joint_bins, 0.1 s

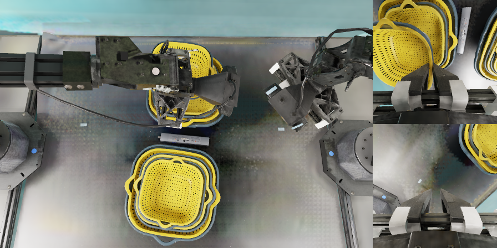R joints -21 -22 37 3 67 -61, 93 -218 177, 1 15 -99, 78 62 10, 14. L joints 7 17 -6 14 75 10, 107 24 169, 25 -4 -97, -96 10 -25, 4. Camera -129 12 716, 29 -2 -96, 2 -100 3

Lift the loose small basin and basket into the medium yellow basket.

128 128 128 128 128 128 60 128 130 125 128 129 128 0
